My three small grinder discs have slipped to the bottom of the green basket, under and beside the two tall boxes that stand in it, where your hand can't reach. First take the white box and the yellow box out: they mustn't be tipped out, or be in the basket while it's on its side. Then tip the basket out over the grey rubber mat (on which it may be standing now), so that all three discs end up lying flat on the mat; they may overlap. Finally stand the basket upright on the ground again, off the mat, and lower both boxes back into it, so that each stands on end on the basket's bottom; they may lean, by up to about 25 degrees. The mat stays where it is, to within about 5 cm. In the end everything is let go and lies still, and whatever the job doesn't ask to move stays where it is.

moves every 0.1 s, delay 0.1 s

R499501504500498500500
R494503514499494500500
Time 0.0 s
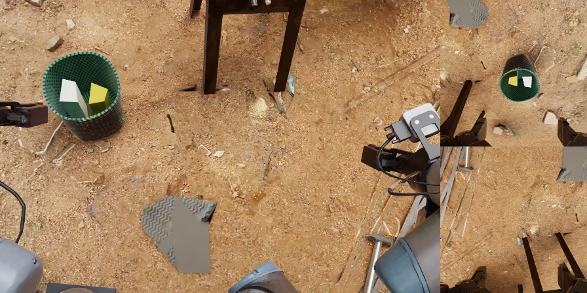C573 R587662299503589546400499509087 L425661312502588547400500505088

R486508530499487500500
R475514549498478500500
R459522569498470499500
R438533586497462499500
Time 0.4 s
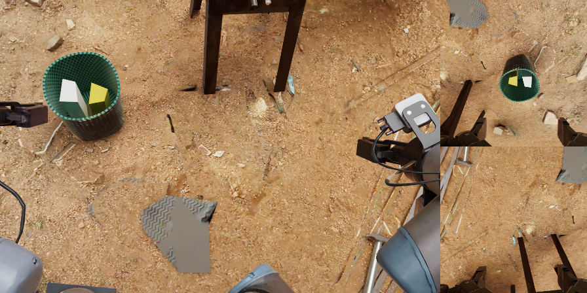C573 R584664305499589545400499500087 L425661312502588547400500505088

R414546598497456498500
R425539578497464499500
R404550579497461498500
R425539556498472499500
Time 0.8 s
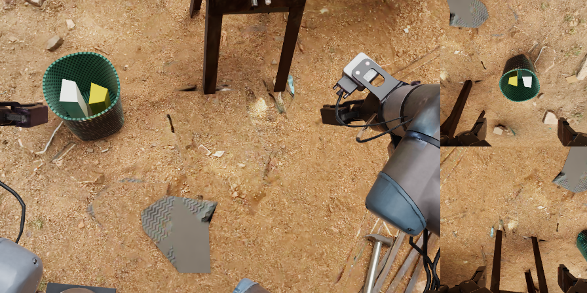C573 R569673326486591540405499468087 L425661312502588547400500505088

R400552559498466499500
R374566557498461498500
R393556545498468499500
R370568539498464498500
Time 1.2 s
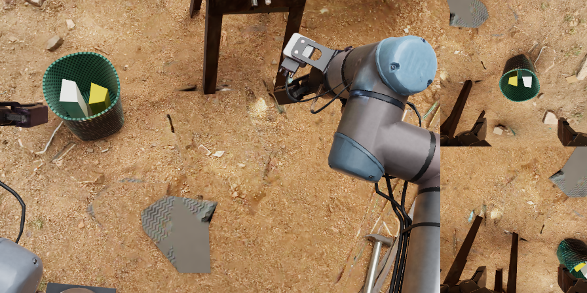C573 R546685341476591533418499443087 L425661312502588547400500505088

R402551525499474499500
R384562518499471498500
R373569509499469498500
R397557504499475498500
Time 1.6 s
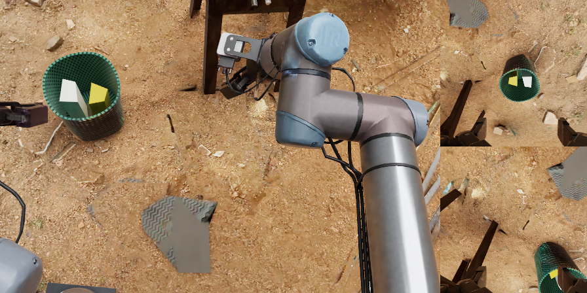C573 R519699349470592525435499424087 L425661312502588547400500505088

R394560497499475499500
R405555491499478499500
R422545490499482499500
R444532492500487499500
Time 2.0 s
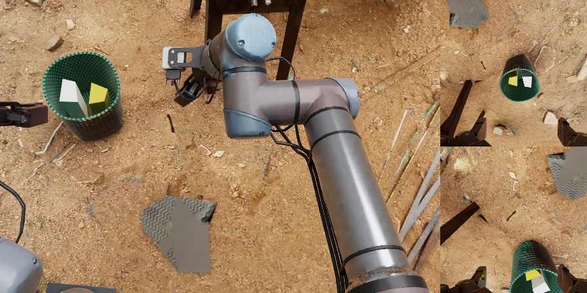C573 R491715350466593516454499411087 L425661312502588547400500505088

R466520494500492499500
R482511497500495500500
R491506499
R496503500
